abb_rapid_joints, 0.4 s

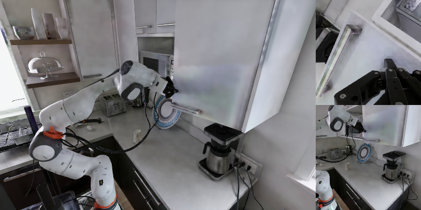R joints -18 -47 2 -121 23 133 32, 450 -71 619, 88 2 -48, 39 56 73, 0. Camera -135 -655 897, 56 72 -40, 79 -62 0
MoveAbsJ [-18.1,-46.8,1.6,-121.3,23.2,133.0,31.5], vmax, fine, tool0;
g_MoveTo 0.0;

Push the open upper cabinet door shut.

MoveAbsJ [-16.5,-40.1,3.7,-119.8,25.0,139.2,32.1], vmax, fine, tool0;
